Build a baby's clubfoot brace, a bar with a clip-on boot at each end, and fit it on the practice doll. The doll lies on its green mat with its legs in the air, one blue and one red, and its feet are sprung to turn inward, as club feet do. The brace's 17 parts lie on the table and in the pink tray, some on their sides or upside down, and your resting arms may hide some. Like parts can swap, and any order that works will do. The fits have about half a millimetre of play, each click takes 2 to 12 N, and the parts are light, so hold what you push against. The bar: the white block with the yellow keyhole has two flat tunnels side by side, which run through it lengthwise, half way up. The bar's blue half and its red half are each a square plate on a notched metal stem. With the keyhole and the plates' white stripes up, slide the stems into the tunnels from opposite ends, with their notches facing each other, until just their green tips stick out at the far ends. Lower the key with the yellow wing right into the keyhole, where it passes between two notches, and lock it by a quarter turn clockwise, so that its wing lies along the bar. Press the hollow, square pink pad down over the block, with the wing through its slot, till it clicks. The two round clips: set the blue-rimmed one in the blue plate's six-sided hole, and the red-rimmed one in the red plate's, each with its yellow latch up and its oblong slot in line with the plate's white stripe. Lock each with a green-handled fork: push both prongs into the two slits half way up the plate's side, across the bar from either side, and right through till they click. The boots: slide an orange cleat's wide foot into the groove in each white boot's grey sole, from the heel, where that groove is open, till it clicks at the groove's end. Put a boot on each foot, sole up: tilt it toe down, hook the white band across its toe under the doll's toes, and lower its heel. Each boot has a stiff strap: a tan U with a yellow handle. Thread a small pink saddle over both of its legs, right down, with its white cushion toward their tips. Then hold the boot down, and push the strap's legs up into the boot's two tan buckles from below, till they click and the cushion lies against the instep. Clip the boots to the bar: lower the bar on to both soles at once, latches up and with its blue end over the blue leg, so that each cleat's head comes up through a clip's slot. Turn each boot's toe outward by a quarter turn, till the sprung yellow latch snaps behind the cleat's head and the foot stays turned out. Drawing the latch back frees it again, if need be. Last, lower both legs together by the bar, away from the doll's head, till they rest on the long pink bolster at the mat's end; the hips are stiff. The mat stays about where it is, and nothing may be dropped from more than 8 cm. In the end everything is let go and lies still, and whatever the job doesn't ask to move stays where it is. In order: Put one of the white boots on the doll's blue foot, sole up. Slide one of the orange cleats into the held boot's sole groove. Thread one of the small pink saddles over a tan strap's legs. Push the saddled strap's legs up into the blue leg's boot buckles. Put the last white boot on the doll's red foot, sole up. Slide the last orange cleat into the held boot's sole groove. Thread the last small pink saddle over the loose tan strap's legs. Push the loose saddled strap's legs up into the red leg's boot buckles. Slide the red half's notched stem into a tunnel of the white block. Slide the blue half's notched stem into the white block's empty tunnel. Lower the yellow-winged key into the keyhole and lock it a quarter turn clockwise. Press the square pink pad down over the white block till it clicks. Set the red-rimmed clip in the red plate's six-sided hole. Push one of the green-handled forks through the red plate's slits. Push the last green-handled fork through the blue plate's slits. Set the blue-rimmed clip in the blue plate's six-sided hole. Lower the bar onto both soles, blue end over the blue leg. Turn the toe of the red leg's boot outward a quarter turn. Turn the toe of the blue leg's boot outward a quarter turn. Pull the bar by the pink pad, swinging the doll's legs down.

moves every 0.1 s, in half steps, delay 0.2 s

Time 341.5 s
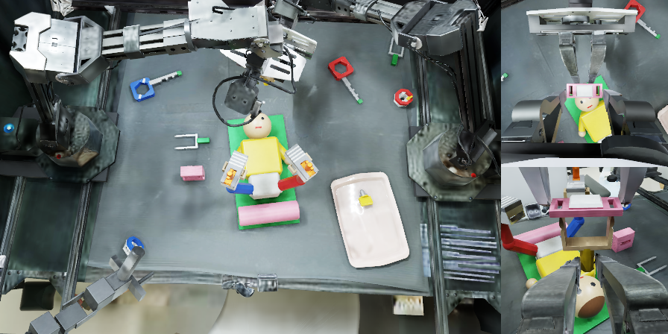C574 R510681349462517409408501539011 L510669348508597523592502460046

L497506501
hold
hold
hold
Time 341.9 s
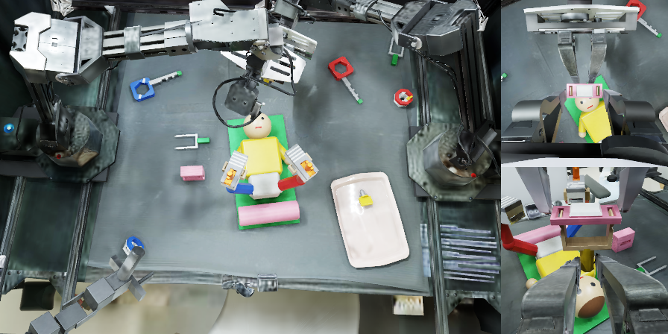C574 R510681349462517409408501539011 L510671348508597523591503459046

hold
L500502500
L499506502
L499508502
hold
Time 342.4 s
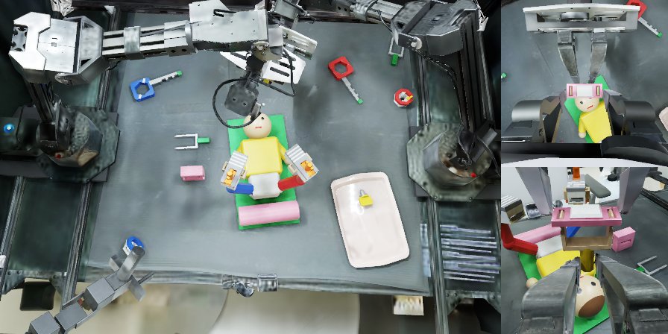C574 R510681349462517409408501539011 L510672348508597523591503459046

L500496500
L498494499
L499494502
L499492502
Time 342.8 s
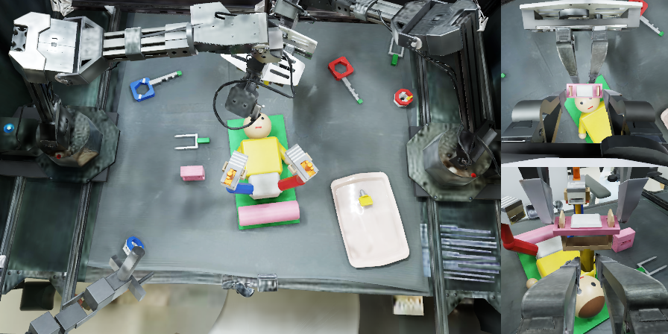C574 R510681349462517409408501539011 L510673348507597523591503459046

L500492500
L498492499
L500492500
L499492502
L500492500
L499492502
L499494502
L498492499
L500492500
L499492502
L500500500
L500504500
L499506502
L499508502
L499508502
L500508500
hold
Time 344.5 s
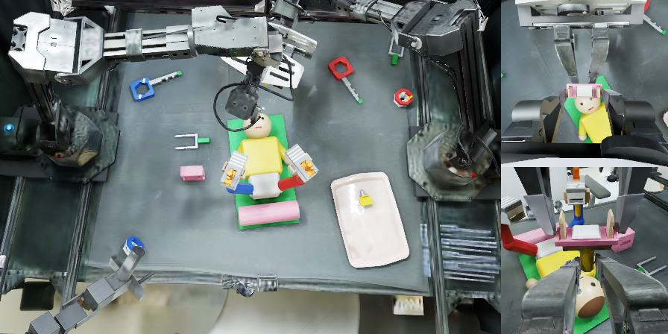C574 R510681349462517409408501539011 L510676348507597523591503459046

hold
hold
hold
hold
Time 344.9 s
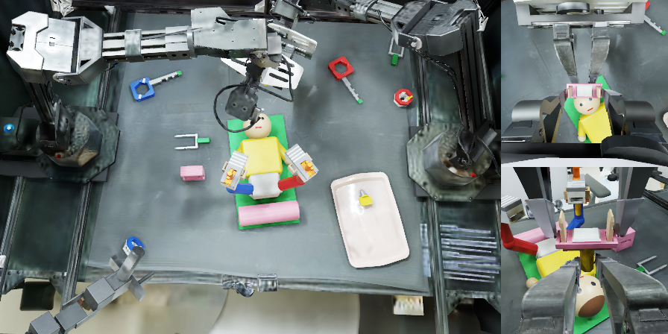C574 R510681349462517409408501539011 L510676348508597523591502459046

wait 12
L500500500500500500526
L500500500500500500526
L500500500500500500522
R504504501 L500500500500500500505
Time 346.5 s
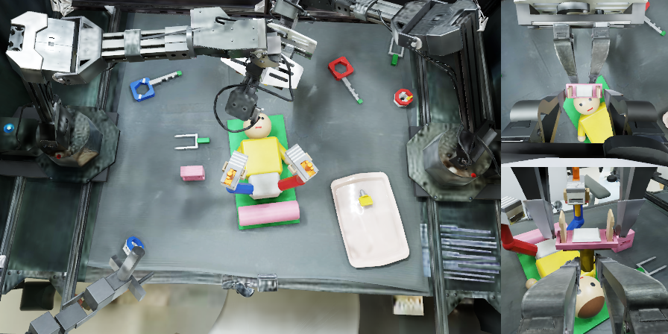C574 R510681349462517409408501539011 L510676348508597523591502460057

R504504501
R503506499
R504506501 L496474494
R502504501 L495448490
R502504501 L503436475500490494500
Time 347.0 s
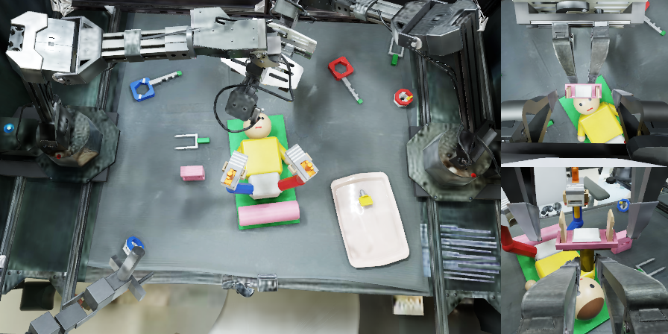C574 R510681349461516409408501539011 L510676348508597523592502460070

R504504501 L511440461500482489500
R511520477503492499490 L517466455501478486500
R519540452503484499490 L520488459501478486500
R524548439503480497490 L524500466501480486500
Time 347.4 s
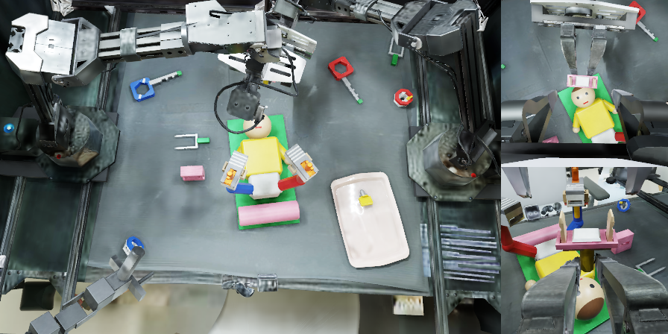C574 R510681349462516409408501539011 L510668345509597524595499468070

R531550433501478496490 L523504468501478487500
R537550433501478496490 L524504466501478487500
R540548436501478496490 L524502466501480486500
R542542437501478496490 L525502465500478483500
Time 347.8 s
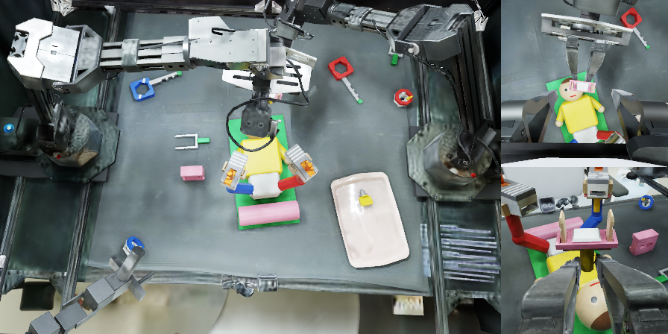C574 R513688339472518406404500529011 L513668339513596526598492483070

R546542436501476496490 L523502462498478482500
R547538441501478498490 L520504465500480485500
R551536441499478497490 L519506462499480487500
R556536440499476497490 L519508458498478484500
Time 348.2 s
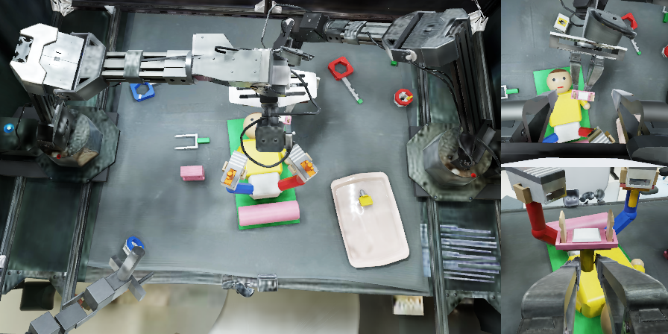C574 R519695329484519403401500516011 L516669333518595527598482498070

R550532449499478497490 L519506462497480486500
R546528447499482497490 L521508457496478483500
R544524447499484497490 L521510450495472481500
R534520451500488496490 L523506442494470476500
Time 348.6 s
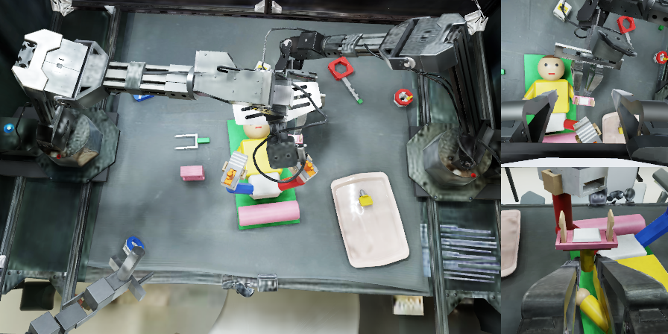C574 R526701319496518402400499504011 L519670327522593528596474513070

R521516457500494496490 L522508438492472476500
R515512474 L521506440492474477500
R511508487 L516510448492478482500
R510504497 L514508458493482484500
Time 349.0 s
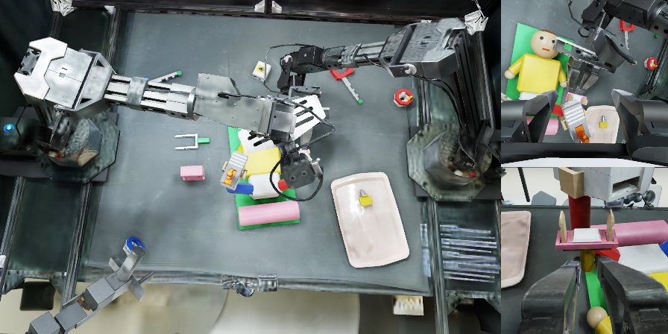C574 R530703312501517402400500499011 L522672318529591529587462533070

R509504499 L508502473497490490500
R511504500 L506504479498492493500
R510504497 L507504481498492493500
R511506498 L508502480497492492500
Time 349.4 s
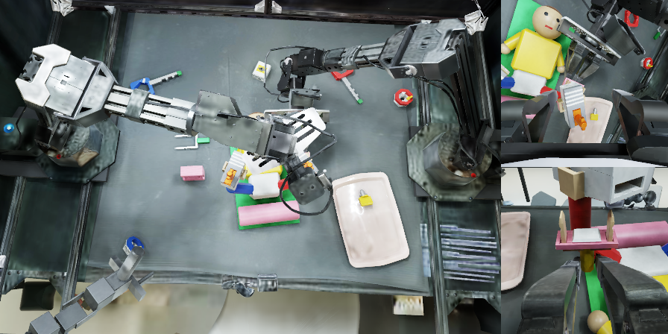C574 R530703311501517402400500499011 L524673311533590528580458543070

R511506500 L507502477497492492500
R511506498 L506502479497492492500
R511506498 L506502479498494493500
R510504497 L506502479498494493500
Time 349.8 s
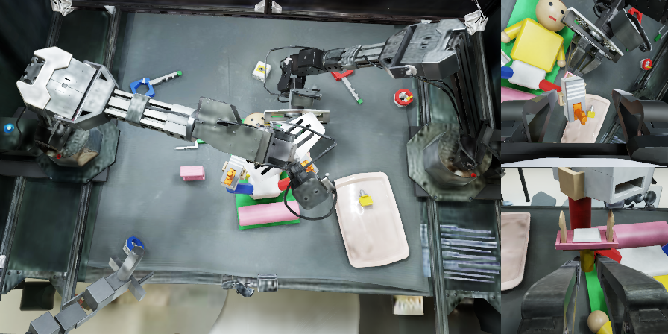C574 R530703311501517402400500499011 L525673308535590528575456549070

R510506497 L506502485500496494500
R509506499 L504502491
R511504500 L503500497
R509506499 L503498497
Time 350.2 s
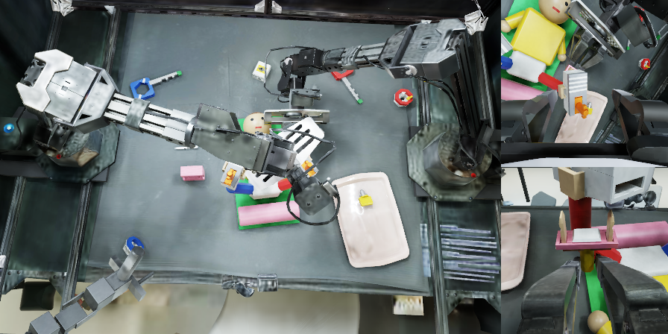C574 R530703311501517402400500499011 L525674306536589528572454552070

R509506499 L501496496
R511504500 L501496496
R511506498 L503498497
R510504497 L501496496
R509506499 L501496496
R511504500 L503498497
R511504500 L503496497
R510506497 L501496496
R510504497 L501498496
R510506497 L501498496
R511506500 L503496499
R511506500 L503496497
R510506497 L503496497
R511504500 L501496496501500498460
R510504497 L503496497501500498460
R510504497 L503496497501500498466
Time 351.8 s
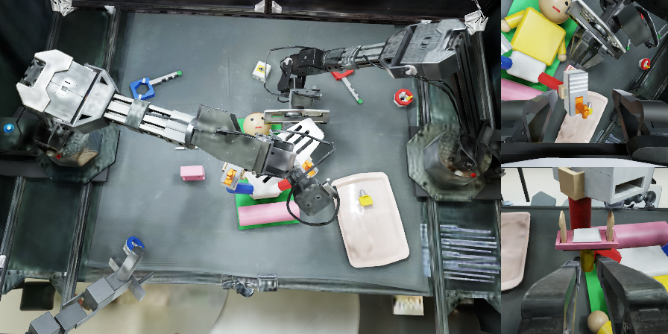C574 R530703311501517402400500499011 L525674306537589528572454552064

R511506498 L503496497501500498485
R511506498 L503496497501500498495
R511504500 L501496496
R511506500 L503496497
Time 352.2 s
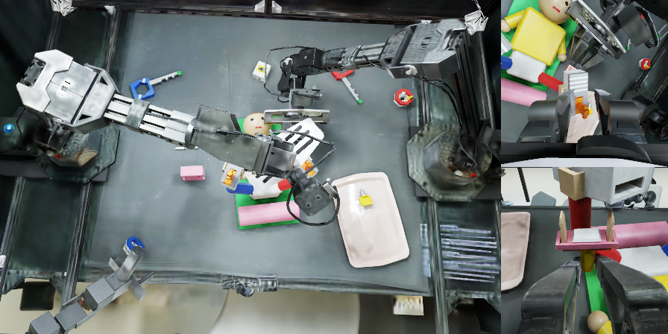C574 R530703311501517402400500499011 L525674306536589528572454552024

R510506497 L503496497
R511506500 L504494495
R511504500 L504494495
R511504500 L504518495
R510506497 L506544496
R511504500 L506550500
R510504497 L506548500501502498500
R510504497 L509532505501512498500
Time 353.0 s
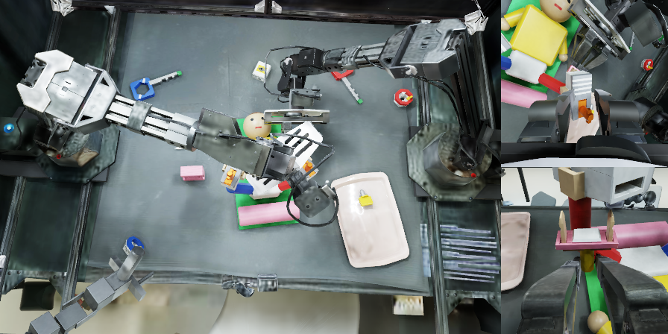C574 R530703311501517402400500499011 L526679306537589528571454553024

R511506500 L512518509501522498500
R511504500 L513504511501532498500
R511504500 L510500513500538500500
R511504500 L511502511498542499500
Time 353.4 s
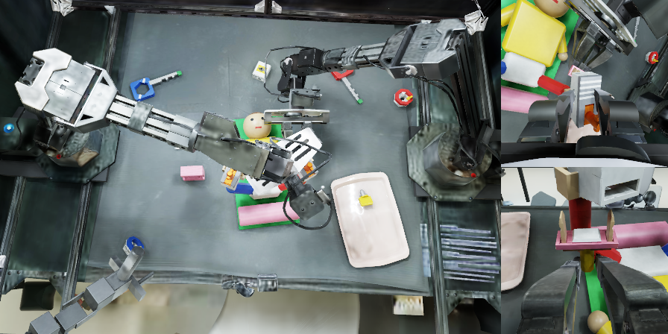C574 R530703311501517402400500499011 L527684306540588525576453545024

R511506498 L511502511498542499500
R513506490 L511500511498540499500
R508504484 L512502509497540501500
R508502480 L510502506497538501500
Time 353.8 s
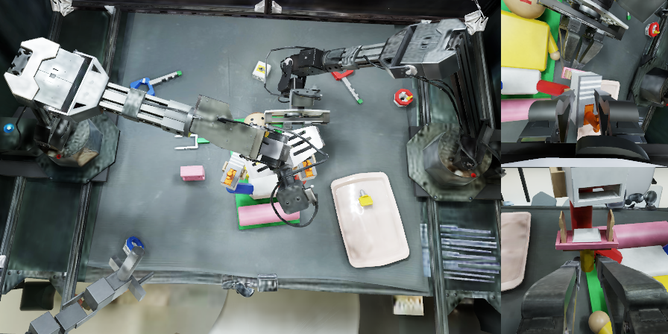C574 R530704311501517402400500499011 L529684307545588514585453523024

R509502478499496497490 L510506508498530499500
R509504482 L506506507498520499500
R508504486 L504512506498510499500
R507504488 L502516507
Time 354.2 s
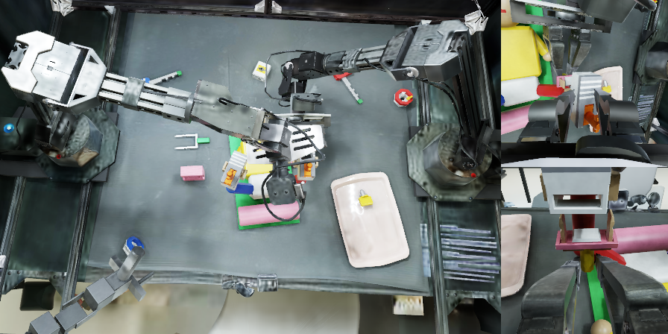C574 R531704308502517402400500498011 L531684307547588503588453503024

R508502486 L500522504
R507504488 L500522506
R508504490 L498524506
R507504494 L500520506
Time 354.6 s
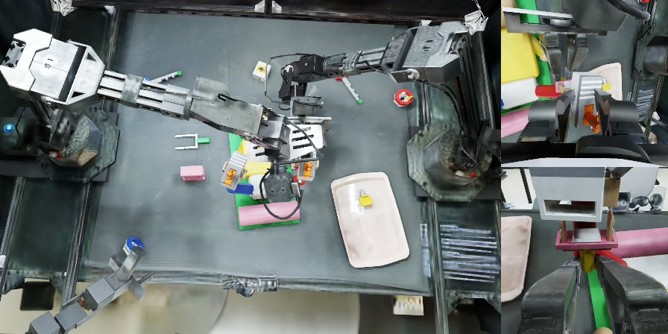C574 R531704306502517401400501498011 L531684307549587501587451501024

R506504496 L498522506
R508504497 L498522506
R505504498 L498522506
R505504498 L498524506500498506500
R505504498 L498522506500498506500
R505504498 L497524507
R505504498 L500522506
R505502498 L500522506
R504502500 L498522506
R504502501 L498522506
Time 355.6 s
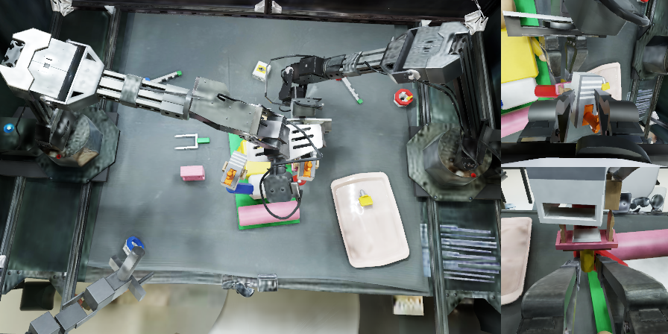C574 R531704305503517401400501498011 L531684307549587501587451501024

R504502500 L500522506
R503502499 L498522506
L500522506
R503500499499508497490 L498522506
R503496497499516497490 L499522504
R501494498498522499490 L500522506
R501492496498524499490 L500522506
R501494498498516499490 L500522506
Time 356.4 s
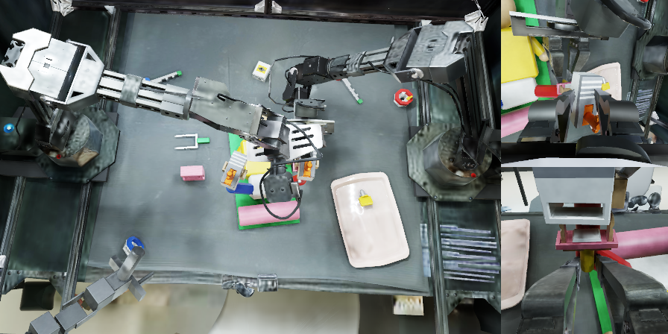C574 R532704305497517401400502503011 L531684307549587501587451501024

R499496497500506500490 L499522504
L499522504
L500522506
L498522506
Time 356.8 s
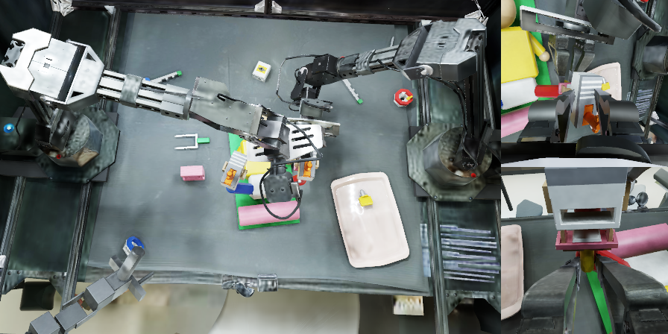C574 R532703305489516402401502511011 L531684307549587501587451501024

L500520506
L499520504
L500522506
L500522506
L499522504
L499522504
L498522506
L500522506
R499498497 L498522506
R501496498500502500490 L500520506
R500496496 L500522506
R499496497 L500522506
R499496497 L500522506
R501496498 L500520506
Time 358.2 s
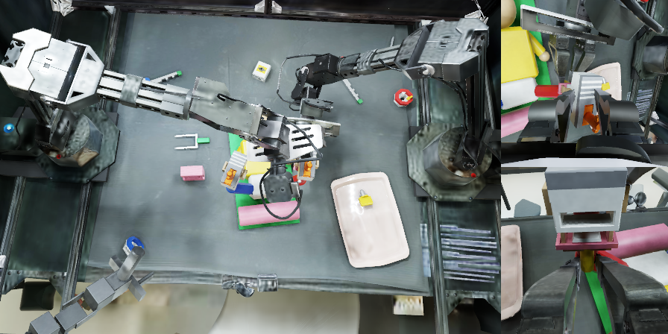C574 R532703305488517402401502512011 L531684307549587501587451501024

R501496498 L498524506
R499496497 L499520504
L498522506
L500522506
L500522506
L498524506
L500522506
L499522504
L500522506
R501498496 L500522506
R501496496 L499520504
R501494498 L500522506
R501492498499498502490 L498522506
R501492498 L500522506
R501492496 L499522504
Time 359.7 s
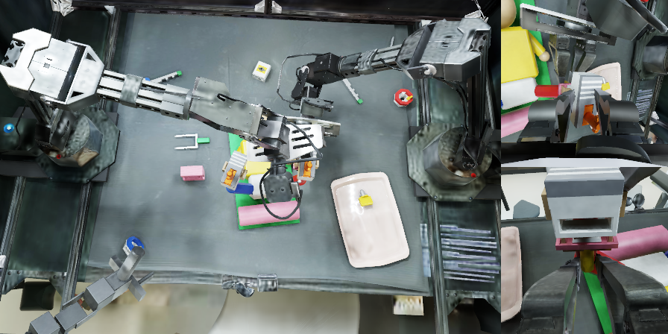C574 R532702305488517402401502513011 L531684307549587501587451501024

R501494498 L498522506
R501496498 L499522504
R501498498 L499522504
L500522506
